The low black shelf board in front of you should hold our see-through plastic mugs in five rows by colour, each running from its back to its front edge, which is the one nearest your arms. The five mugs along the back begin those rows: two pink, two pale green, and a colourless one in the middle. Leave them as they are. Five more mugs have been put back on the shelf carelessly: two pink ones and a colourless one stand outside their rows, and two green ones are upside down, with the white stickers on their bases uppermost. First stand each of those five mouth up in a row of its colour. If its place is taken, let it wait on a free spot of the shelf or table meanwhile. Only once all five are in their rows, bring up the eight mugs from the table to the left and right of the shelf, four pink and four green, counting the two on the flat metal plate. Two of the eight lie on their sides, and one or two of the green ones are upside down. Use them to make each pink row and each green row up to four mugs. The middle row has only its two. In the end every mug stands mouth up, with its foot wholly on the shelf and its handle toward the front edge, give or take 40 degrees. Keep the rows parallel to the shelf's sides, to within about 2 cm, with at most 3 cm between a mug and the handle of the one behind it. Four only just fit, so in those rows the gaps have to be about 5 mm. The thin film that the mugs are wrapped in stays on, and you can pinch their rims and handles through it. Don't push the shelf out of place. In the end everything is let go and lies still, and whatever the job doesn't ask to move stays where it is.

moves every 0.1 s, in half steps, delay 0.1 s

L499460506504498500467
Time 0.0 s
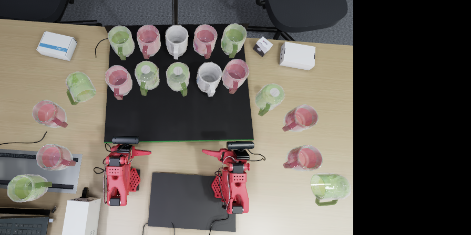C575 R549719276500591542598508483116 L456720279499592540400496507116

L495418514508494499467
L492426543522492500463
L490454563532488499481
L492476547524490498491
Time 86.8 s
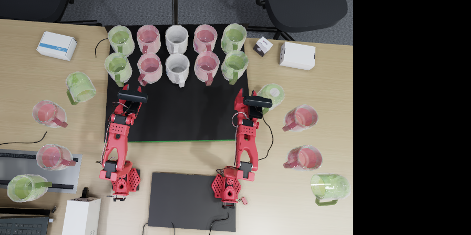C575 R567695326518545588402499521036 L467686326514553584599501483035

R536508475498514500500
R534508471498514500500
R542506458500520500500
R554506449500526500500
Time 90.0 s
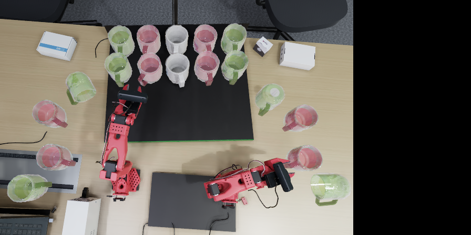C575 R601701260587542526473498596036 L467686326514553584599501483035

R498504500
R498506500
R498506500
hold
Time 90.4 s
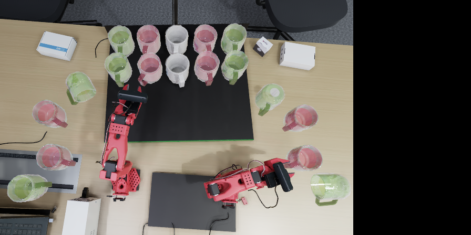C575 R601702260587542526473498596036 L467686326514553584599501483035

hold
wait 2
R512512503
R523520506
R525526508
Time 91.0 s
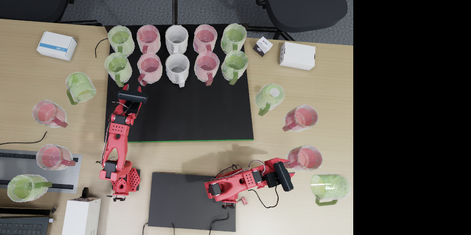C575 R602703260587542526472498596036 L467686326514553584599501483035

R527526506
R527526506
R529522507
R518510504
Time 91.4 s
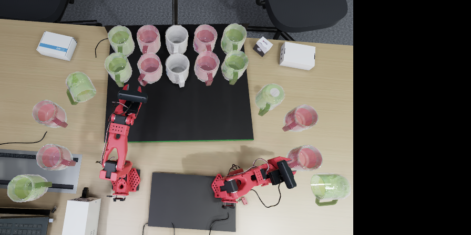C575 R607710262586545526472498596036 L467686326514553584599501483035

R508500501
R507494489500506498465
R508494479500510498465
R507496485500508498476
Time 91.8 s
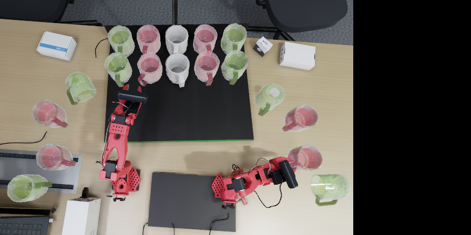C575 R609711261586544524474499597018 L467686326514553584599501483035

R506496495502502498491
R504472500502500498491
R504448500502500498491
R506432499501500494491
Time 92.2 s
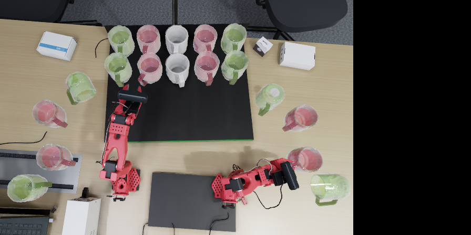C575 R609710260585549522476499597011 L467686326514553584599501483035

R510424501503500490491
R510446501503500490491
R506472501503500492491
R504484500503500494491
